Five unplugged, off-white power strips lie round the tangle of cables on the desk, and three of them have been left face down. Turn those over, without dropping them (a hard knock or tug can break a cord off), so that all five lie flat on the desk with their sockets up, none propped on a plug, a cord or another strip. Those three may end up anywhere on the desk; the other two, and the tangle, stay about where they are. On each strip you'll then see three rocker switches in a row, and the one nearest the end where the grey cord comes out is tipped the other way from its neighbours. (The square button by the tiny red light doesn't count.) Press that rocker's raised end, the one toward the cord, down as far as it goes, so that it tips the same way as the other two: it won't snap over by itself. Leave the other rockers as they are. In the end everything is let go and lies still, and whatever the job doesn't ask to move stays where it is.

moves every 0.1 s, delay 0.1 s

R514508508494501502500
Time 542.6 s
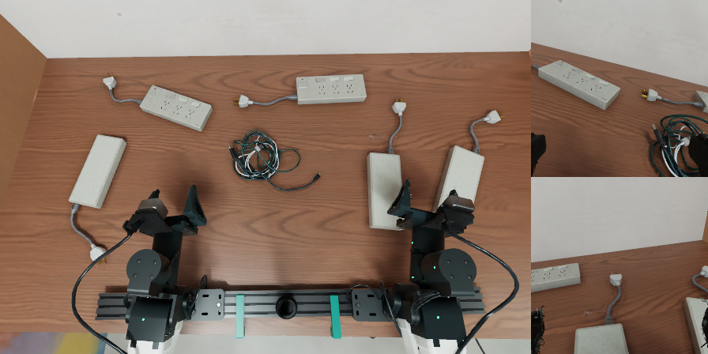C571 R584642297525504597597501475092 L447646298498512599597476505093

R529516516489502504500
R542524525479500508500
R542521531474496511500
R541506536475494512500
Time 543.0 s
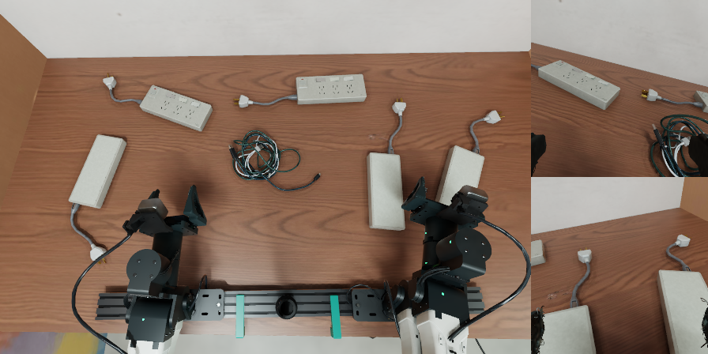C571 R601655301535532588592503462092 L447646298498512599597476505093

R542495540477494510500
R544498538477496509500
R547500537476497508500
R548509535476499507500
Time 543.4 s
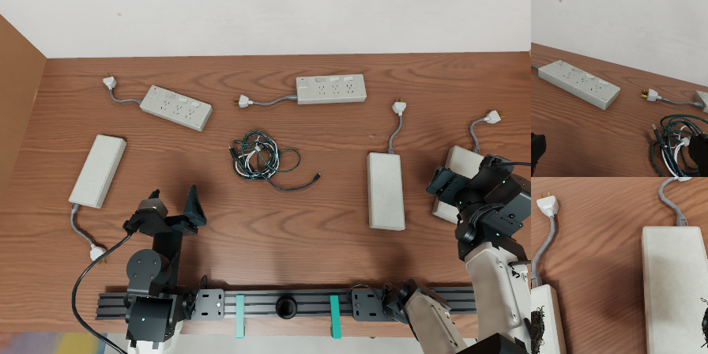C571 R613661309526564572592507461092 L447646298498512599597476505093

R549516534476500506500
R541527527481500504500
R534534520486500501500
R522530512493500498500
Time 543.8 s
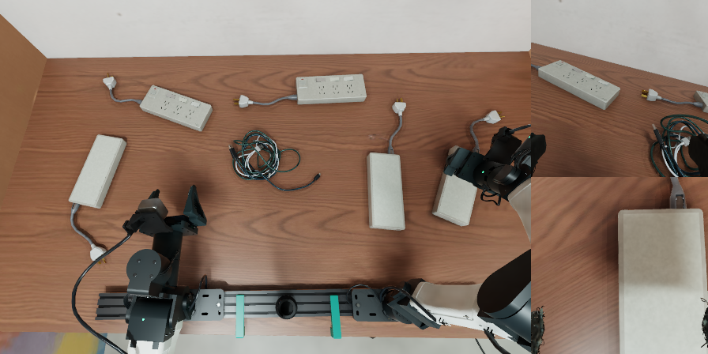C571 R626673318515586549591507459092 L447646298498512599597476505093

R514522508497500497500
R512507507501499496500
R508502504500499497500
R506501502
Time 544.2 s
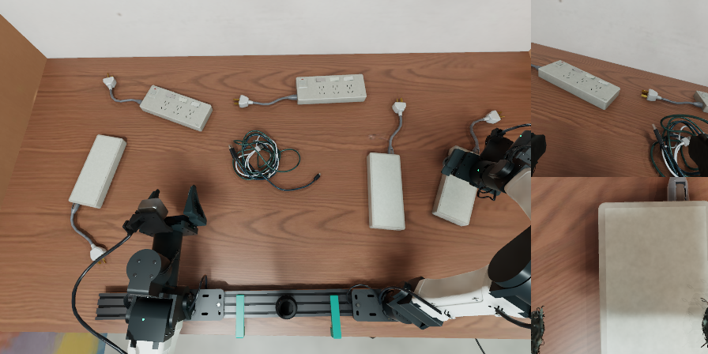C571 R628678319516587547591506459092 L447646298498513599597476505093

R506500503
R506500503
R506500503
R505499503
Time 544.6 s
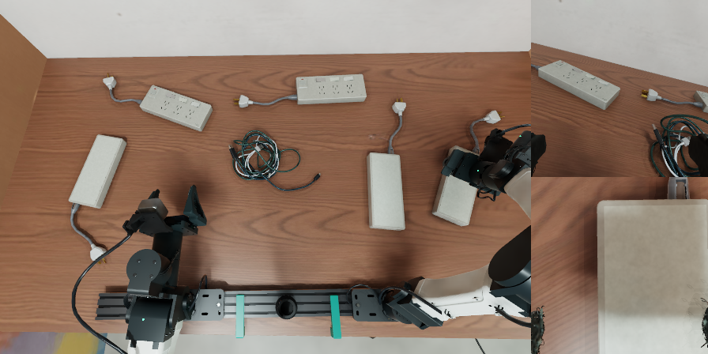C571 R628679319516587546591505459092 L447646298498513599597476505093

R505496504
R504496504
R504496504
R503497503
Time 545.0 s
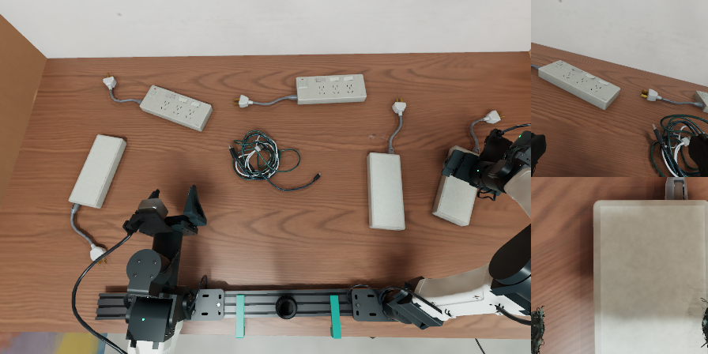C571 R629679319517587546591504459092 L447646298498513599597476505093

R501498502
hold
hold
R506502497
R512504494
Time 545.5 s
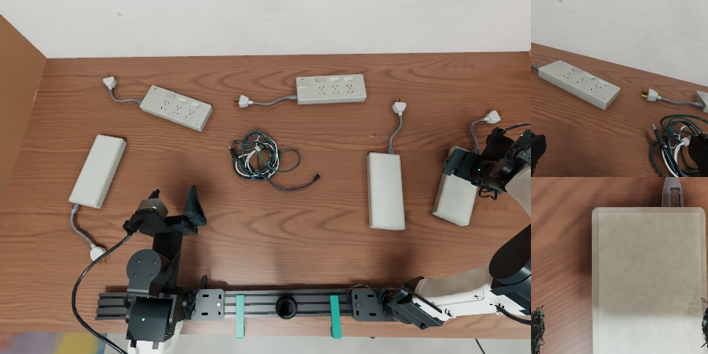C571 R630679320517587547591504459092 L447646298498513599597476505093

R514505493
R511504495499499500500
R504502499
hold
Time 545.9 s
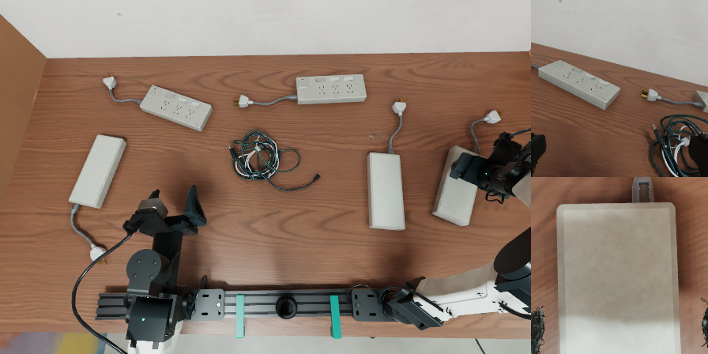C571 R635680317519587545590502457092 L447646298498513599597476505093

R497500500
R497501500
R497501500
R497500500
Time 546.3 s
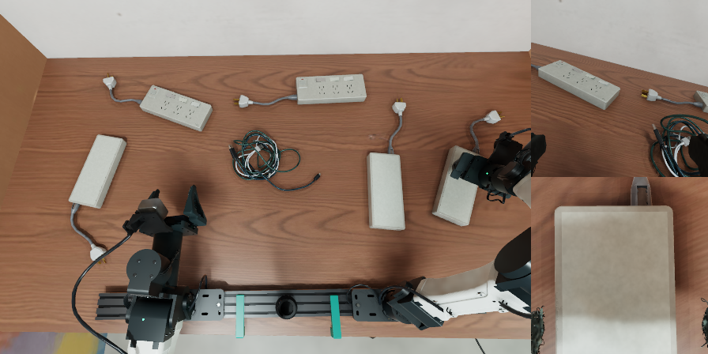C571 R635680317520587545591501458092 L447646298498513599597476505093

R497500501
R497501500
R498501500
R498501499
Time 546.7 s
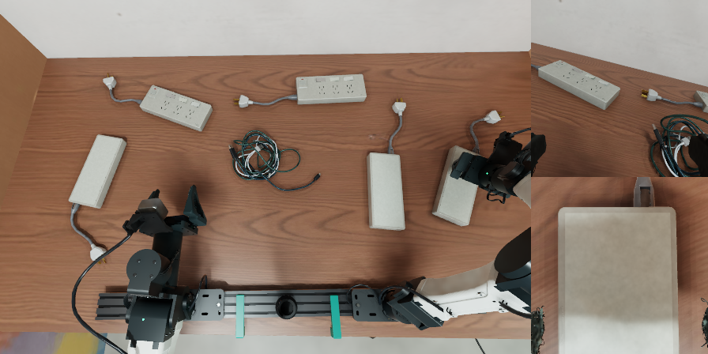C571 R635680318519587546591502459092 L447646298498513599597476505093

hold
hold
hold
R499503499499500501500
R499506498
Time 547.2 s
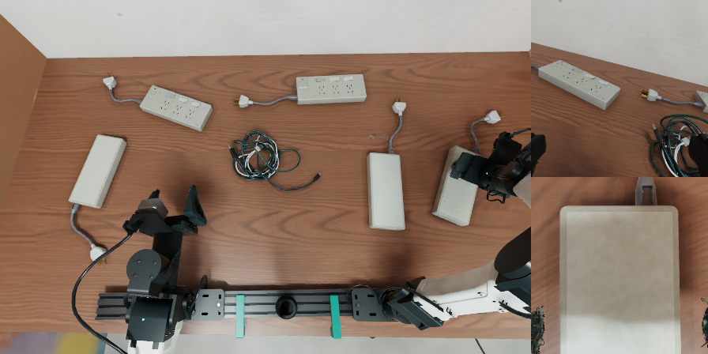C571 R635680317518587546591503459092 L447646298498513599597476505093

R499506499499500501500
R499507499498501501500
R499508499498501502500
R499507499
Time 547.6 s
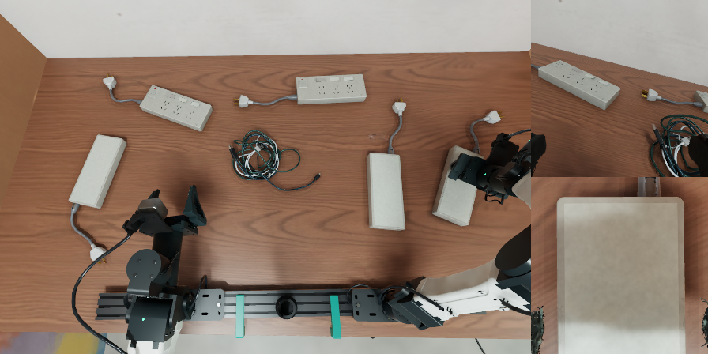C571 R634682317516588544591504459092 L447646298498513599597476505093

R499506499
R500506499499501501500
R499506499
R499508499499500501500
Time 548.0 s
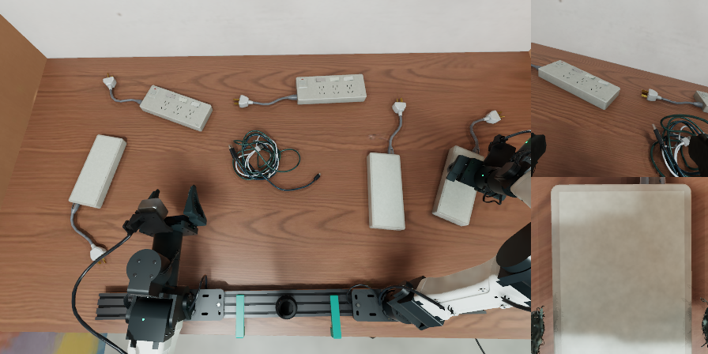C571 R634685316515589543591504459092 L447646298498513599597476505093

R499507499499500501500
R499507499
R499507499499501501500
R499508499498501501500
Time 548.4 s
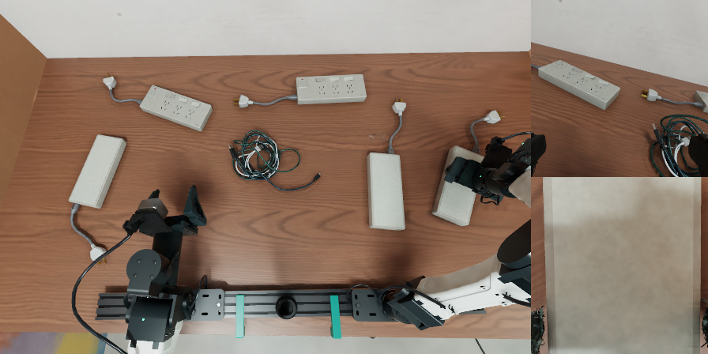C571 R633686316514590541591505459092 L447646298498513599597476505093

R499507499
R499507499499501501500
R499507499499501501500
R499506499
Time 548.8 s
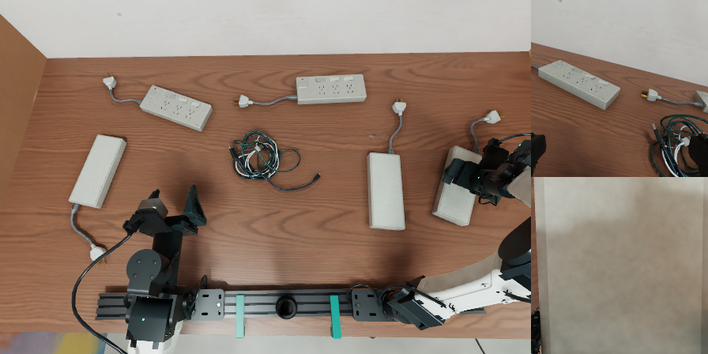C571 R633688315513591540591506459092 L447646298498513599597476505093

R500505499
R500502500
hold
hold
R500501500500501500481 L507500507499502497500
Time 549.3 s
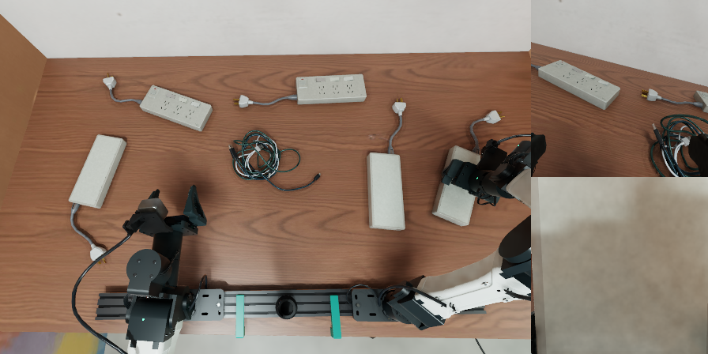C571 R633689315512591539591506459092 L447646298498513599597476505093

R500501500500500500481 L514500515497504493500
R503486503503500497489 L520504523493507488500
R505470506507500494489 L522503528491508484500
R507450511510500492489 L524496531493510481500
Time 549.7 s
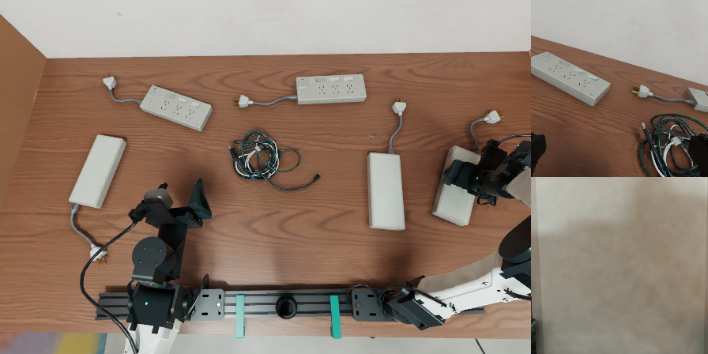C571 R633689315512591539591506459086 L450649303503518598595470502093

R508430515512500491490 L528487533495513478500
R490419520512497503490 L528485532495514477500
R473415528513494515490 L527485532495515476500
R453423535515492524490 L526483532495515476500
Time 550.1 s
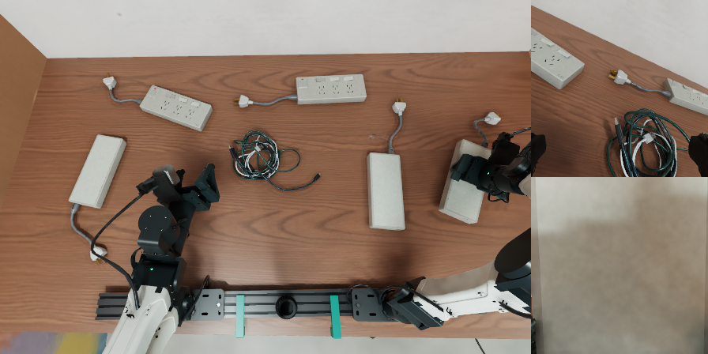C571 R631677315509591540591510459086 L457651313517526595587452498093

R436431538517490529490 L526483531495515476500
R421441536517489533490 L527483529495516476500
R414445533517490535490 L526482529496516476500
R410449530516490536490 L526483528495515476500
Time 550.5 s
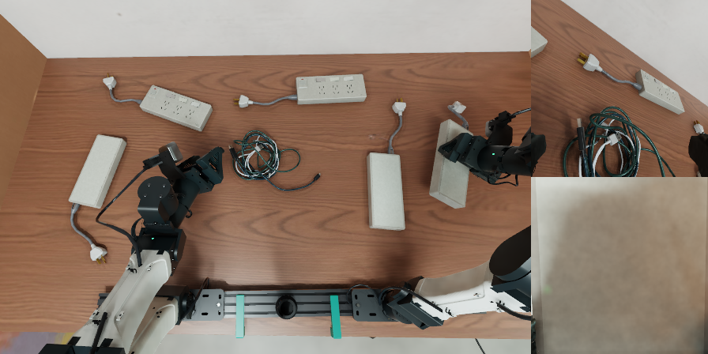C571 R613665323477586545586540467086 L464651323534530589573432494093

R407450527514490537490 L525484527495515476500
R404453523513491538490 L525484525494515476500
R403456519512491539490 L525485524494515476500
R400461511508491540490 L526486522494515476500
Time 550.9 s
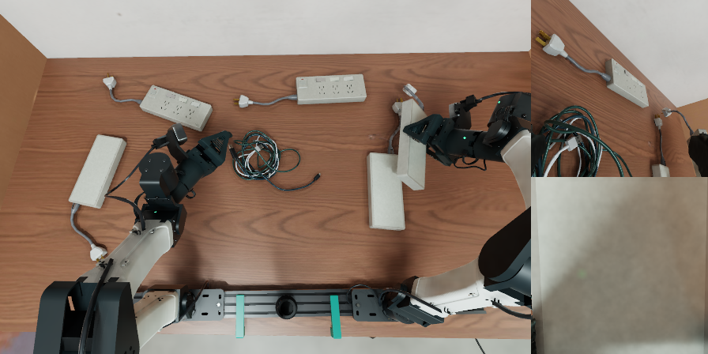C571 R586658334447568551570568481086 L470651332551526582554416493093

R399464504504490541490 L526487521493515477500
R404465499501490540490 L527488518492515477500
R409467494498489539490 L529487516492516477500
R418471490494490536490 L532488511491516477500
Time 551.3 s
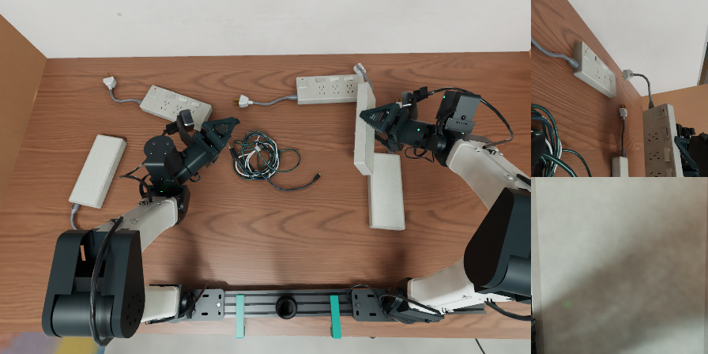C571 R557653342425539553546589500086 L477650339566518573533406494093

R424479488488489532490 L536491507491516477500
R426493488483489530490 L539492501491515479500
R426503492482490527490 L539495497490513481500
R431506493481493521490 L535494494492511486500
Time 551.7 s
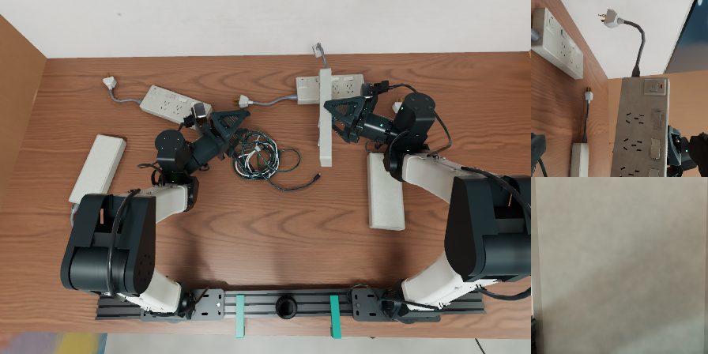C571 R531645343411509544516598514086 L487649341577507563511401498093

R438505498482496514490 L532494493494509490500
R456497503489501508490 L525493495497508494500
R469487509497504505490 L520494497499506497500
R484480512503506504490 L512494500500504498500
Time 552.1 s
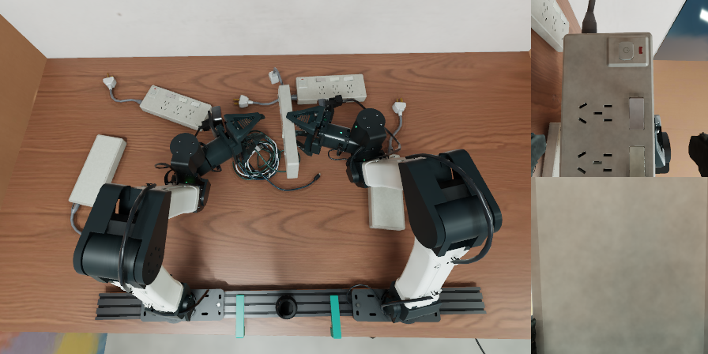C571 R509652339406504534502600494086 L496649338583504556501400505093

R493479513505506503490 L509493502502503499500
R497482511505504502490 L506493503502502499500
R498483509505503502490 L506493503503502500500
R497483507506502501490 L506493503503502500500
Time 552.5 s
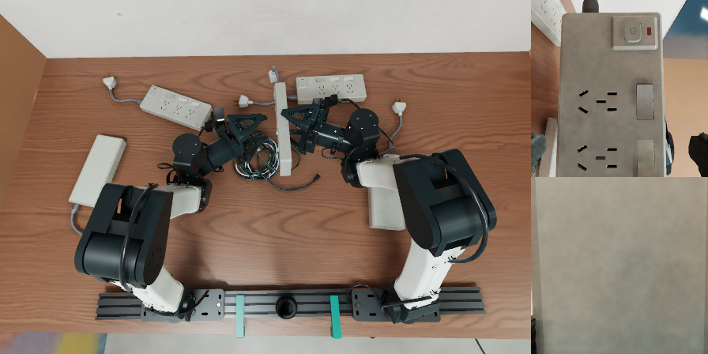C571 R508650340407503537501600494086 L497649337583504555500400506093

R497483507505502501490 L506493503503502500500
R498485505505502501490 L505495502
R498488502504501501490 L503498501
R499491500503501501490
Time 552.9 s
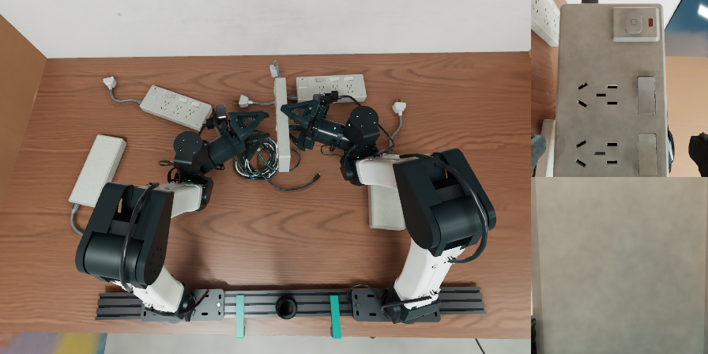C571 R508649342408502538500600496086 L498647338584502555500400504093

R499492500
R500492500
R500494499
R500494499
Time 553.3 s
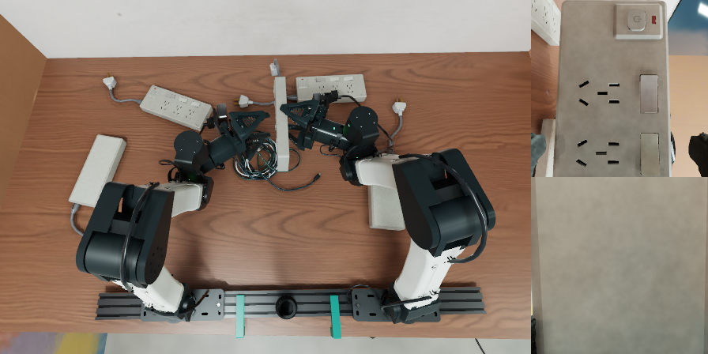C571 R508648342408501539500600497086 L498647338584502554500400504093

R500494499
R500495499
R500495499
R500496499
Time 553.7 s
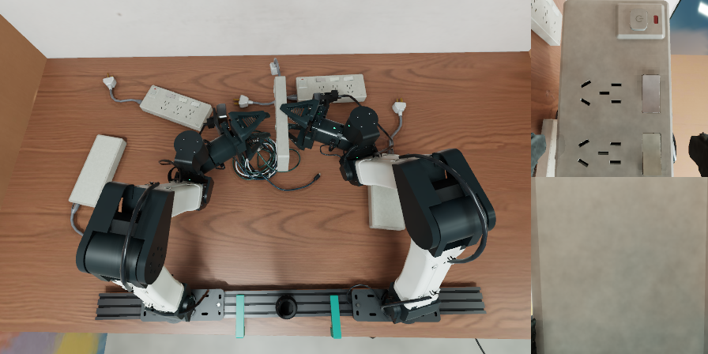C571 R508647342408501539500600498086 L498647338584502554500400504093

R500497499
hold
hold
hold
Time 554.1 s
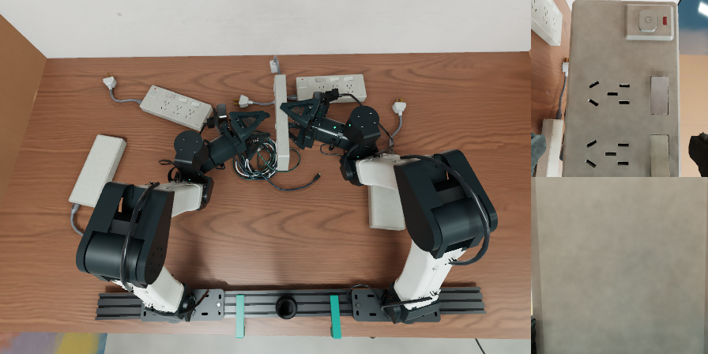C571 R507646342408500539500600499086 L498647338584502554500400504093

hold
L500498500
L500496500
L500495500
L500494499
L500494499
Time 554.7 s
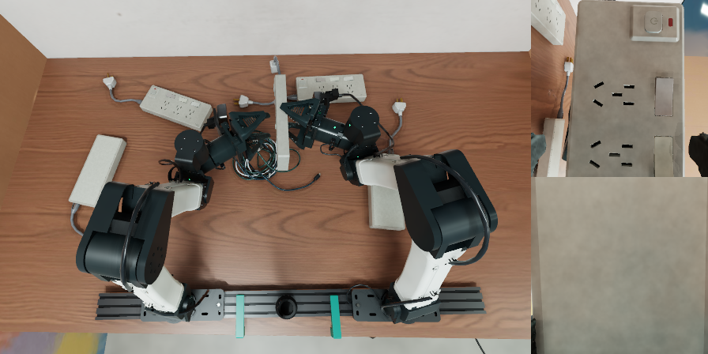C571 R507646342408500539500600499086 L498648338584503554500400505093

L500494499
L500494499
L500494499
L500494499
L499494499
L499494499
L499494499
L499496500
L499498500
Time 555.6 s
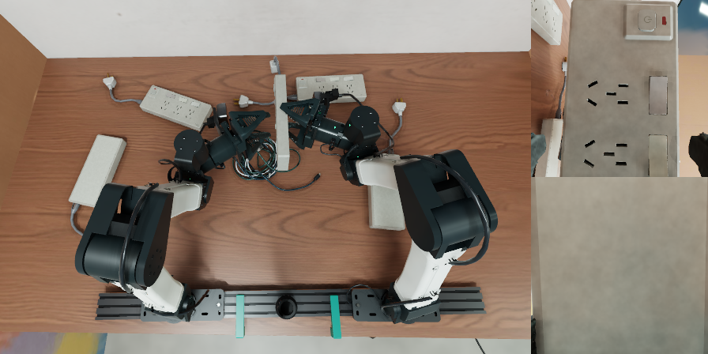C571 R507646342408500539500600499086 L498647338584502554500400504093

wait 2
L502500499500501500500
L505500497
L506500497500502500500
L508500496
L508501496500502500500
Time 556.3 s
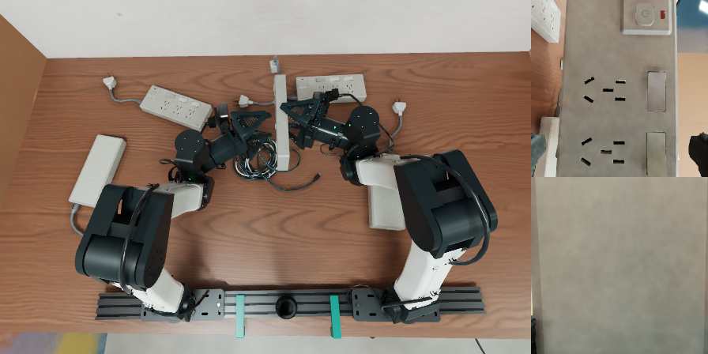C571 R507646342408500539500600499086 L499646337585502553500400504093

L507501496
L507501496500502500500
L507501496
L507501496500502500500
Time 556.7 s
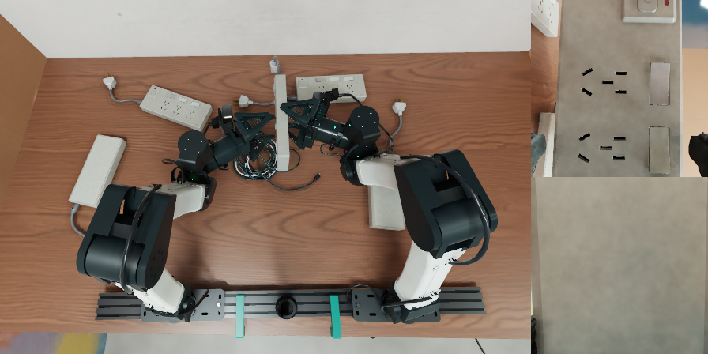C571 R507646342408500539500600499086 L501646336586502551500400504093

L507501496
L508501496500502500500
L507501496
L507501496500502500500
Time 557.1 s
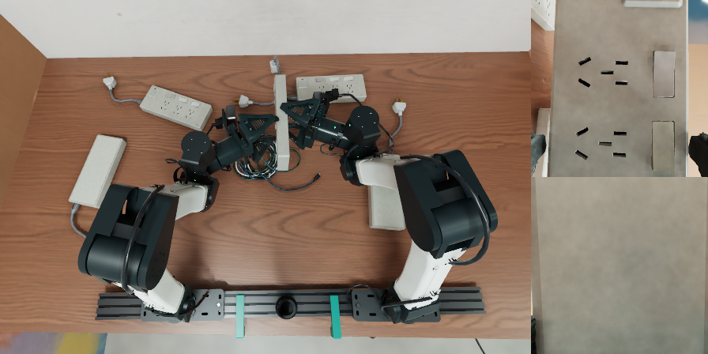C571 R507646342408500539500600499086 L504646335587502549500400504093

L508501496500502500500
L507501496
L508501496500502500500
L507501496500502500500
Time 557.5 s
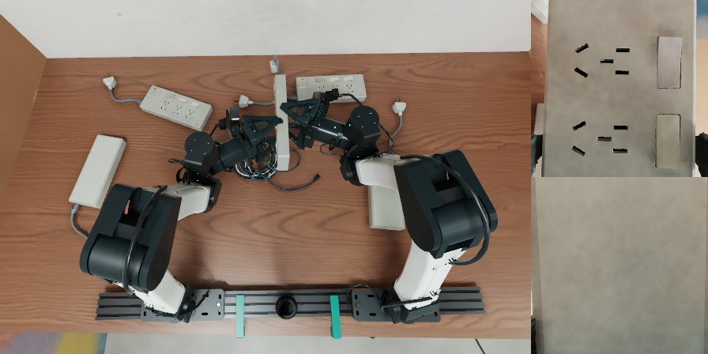C571 R507646342408500539500600499086 L506646334588502547501400504093

L507501496
L507501496500502500500
L508501495500502500500
L507501496
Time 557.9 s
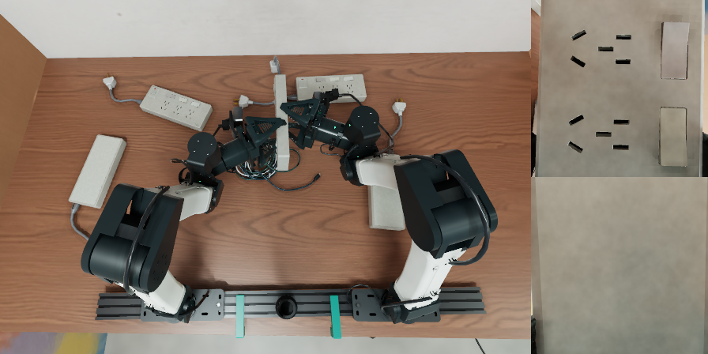C571 R507646342408500539500600499086 L508646333589502545501400504093

L505501497
L503501499
hold
hold
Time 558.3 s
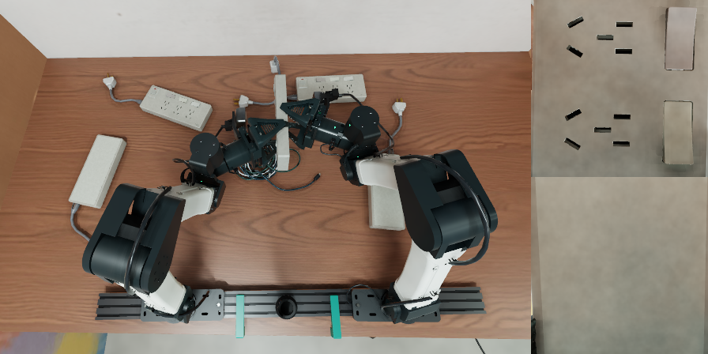C571 R507646342408500539500600499086 L509646332590502544501400504093

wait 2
L500501500500500500481
L500501500500500500481
L499501500499500500489
L499501501499500500489
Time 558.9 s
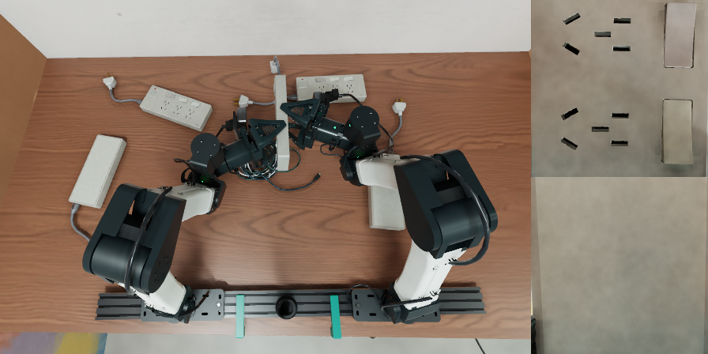C571 R508646342408500539500600499086 L509646332590502544501400504087

L500501500500500500489
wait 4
R500500500500500500514
R500500500500500500507
R500500500500500500505
R500503501
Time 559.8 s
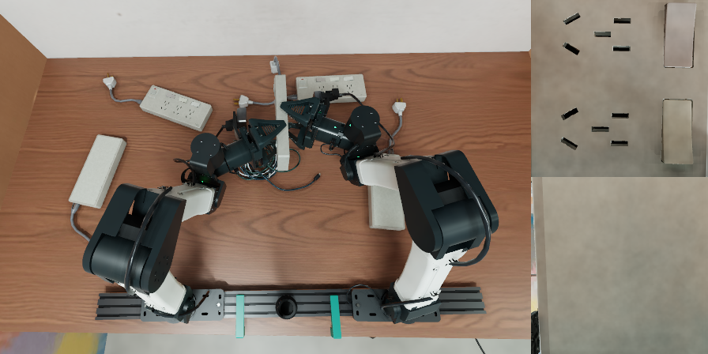C571 R508646342408500539499600499091 L509646332590502544501400504087

R500503501
R500503500
R510503507499502499500 L485500509499497500490
R521503513499505499500 L471499517499494500490
R534503517500505493500 L456496517498494505490
R548503522501506488500 L444492518497492511490
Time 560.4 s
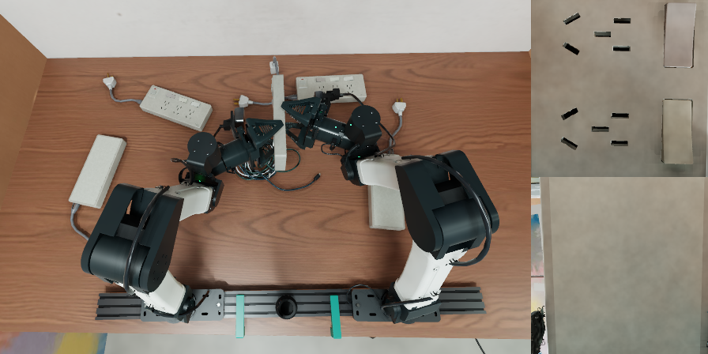C571 R509647343409502541501600497092 L506648333589504545501400507087

R552496516506504482500 L446483508500493517490
R545490509511500479500 L457463498510498521490
R540489500514497477500 L465456492515501526490
R539490498516496475500 L466462489514502530490
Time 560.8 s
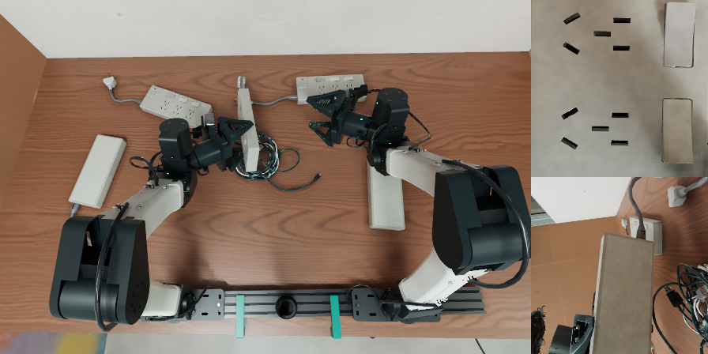C571 R526650347415524546518597485092 L488654333580533550518407532087

R541494495516496473500 L462472489513500534490
R543496494516496470500 L460477490512499537490
R545499494516497468500 L459482490510498539490
R545501494516498467500 L459485489508497539490
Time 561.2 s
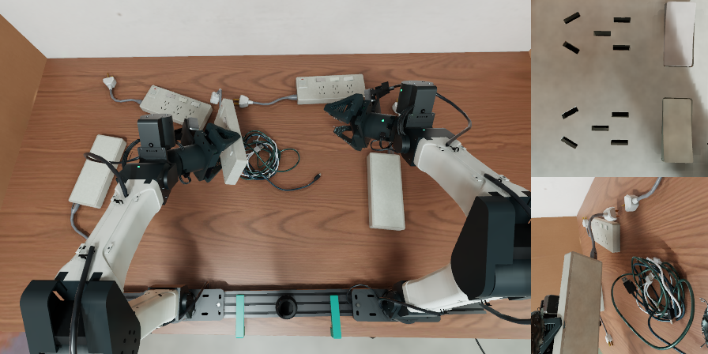C571 R539650341422545544544589486092 L477652324566560545547420538087

R545504492514498466500 L459490488505495540490
R546507490511499466500 L459494485502494540490
R546510488509500465500 L460500484500493540490
R546513486507500465500 L461504482499493540490
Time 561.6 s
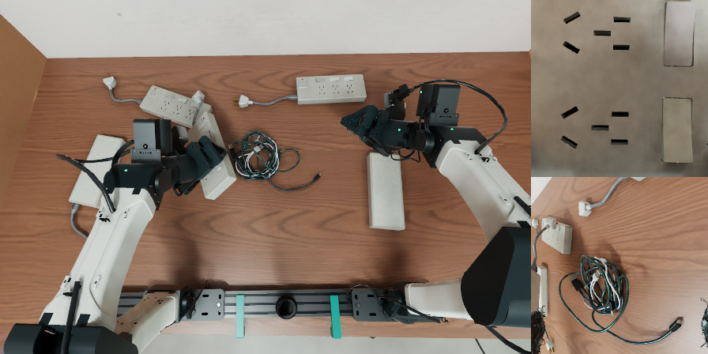C571 R553651335442565549573568495092 L464655314532585541575450544087

R545521480503501466500 L461512482498491540490
R545531474500502466500 L460520479497490541490
R545539471497503466500 L462538478495489538490
R545542470496503466500 L465551478494488534490
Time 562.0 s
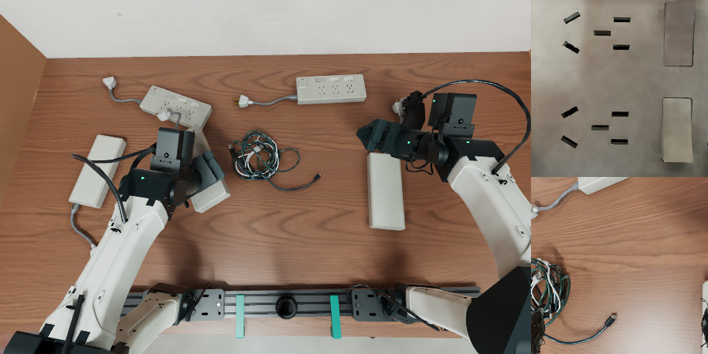C571 R565655328467577555591541497092 L457663307498593537587483547087

R542546472497504468500 L472551488498490524490
R539550475497504469500 L478548493499492516490
R530551478495503477500 L482542495500493510490
R523550482494502485500 L487541495500495507490
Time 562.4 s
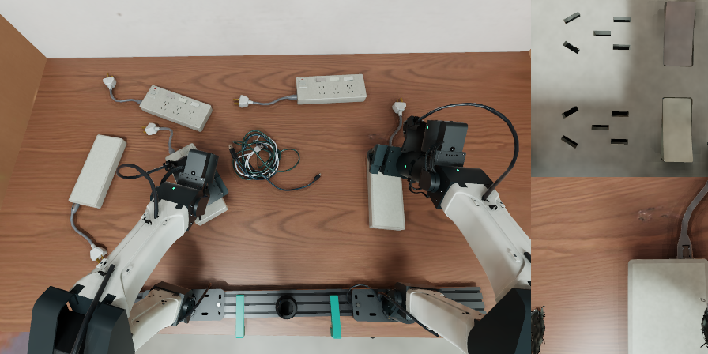C571 R574665322490581557598516494092 L453678305482592535586497551087

R513541487494500492500 L489536493499496506490
R507538488493500496500 L490530492498496506490
R504531489492500498500 L490517493498496505490
R503525490492500498500 L491508495499496505490
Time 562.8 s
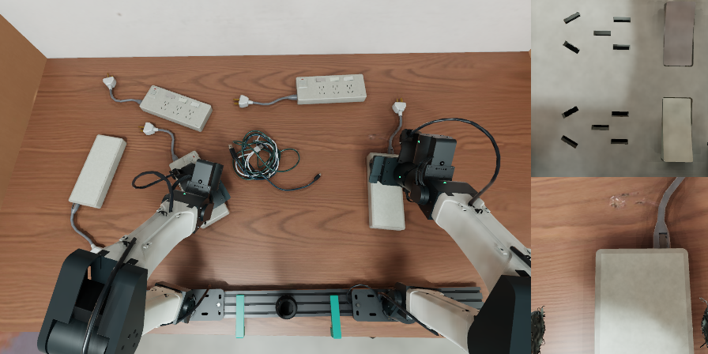C571 R578673320498581559600507493092 L452689305480592535585499552087

R503520491493500499500 L491503495500497504490
R503519492493500499500 L491503495500497504490
R502519491493500500500 L491503495500497504490
R502519491493500500500 L491503494499497504490
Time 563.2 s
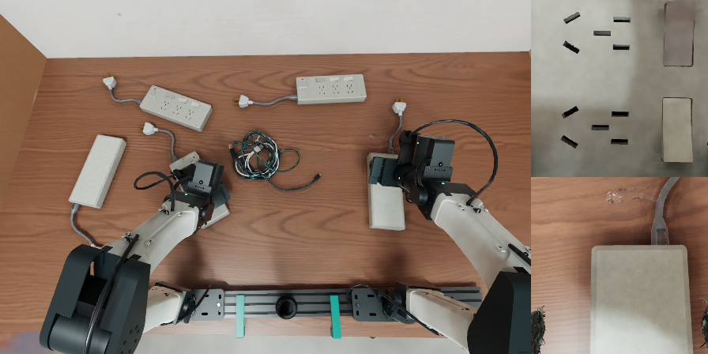C571 R578674320499582558600506493092 L452690305479591535585499552087

R502515492494500500500 L493502495499497504490
R501509496496500500500 L495501497500497502490
R501504497 L496501498
R501502498 L498500499
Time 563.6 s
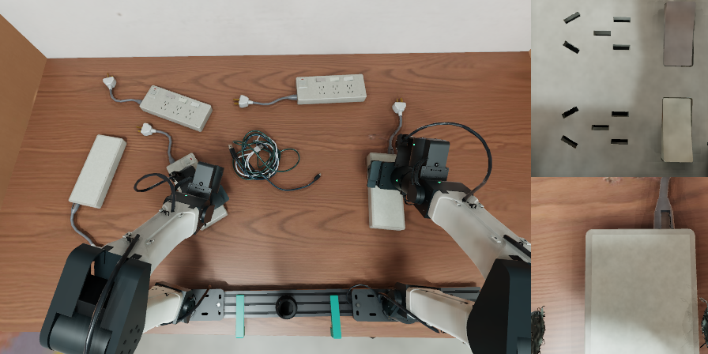C571 R578678318498584553600506494092 L450690304476591534584502554087

hold
hold
hold
L500503498498501501490
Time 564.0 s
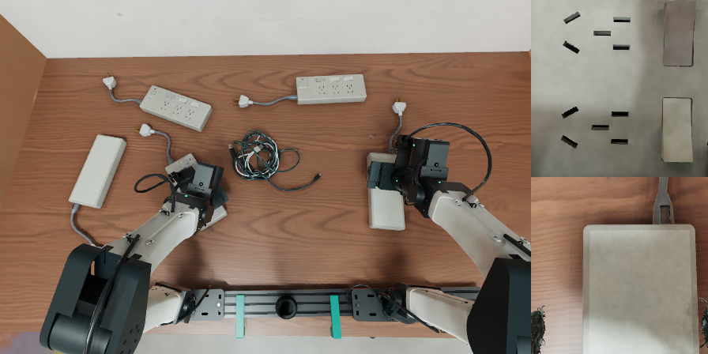C571 R578679318499585553600506493092 L450690304475591534584502555087

L499505497497501501490
L499506497497501501490
L500508496496501500490
L500500500500500500490
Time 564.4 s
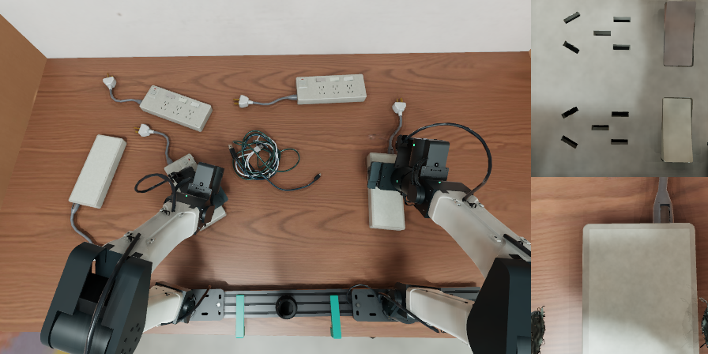C571 R578679318499585553600506493092 L449691303474590534583503555087

L500500500
hold
hold
R506503501 L500501500500500500514
R512507500500501499500 L500501500500500500507
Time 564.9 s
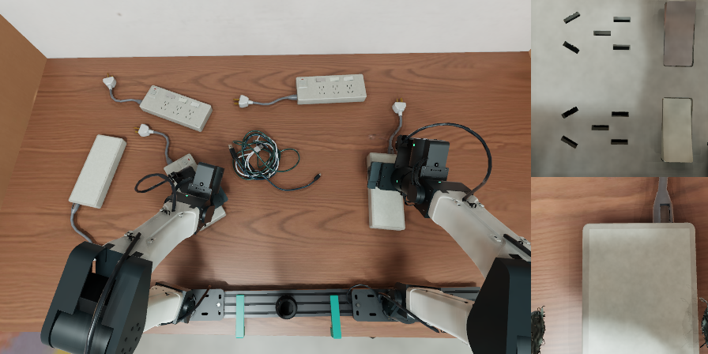C571 R579679318499585552600506493092 L449691304474590534583504555087

R509506500 L497489504505499499505
R502503501 L496477509509498497500
R498502500 L495465513514497495500
R498502500 L493461515516496495500
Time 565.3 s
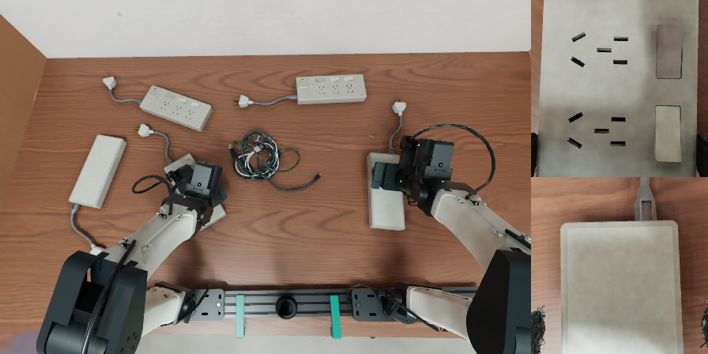C571 R582680318501586552600505491092 L449686305473588539583500557092

R498501500 L487464517504498496500
R498502499 L483468520492500498500
R498502499 L481477530483504498500
R498502499 L483488536478508497500
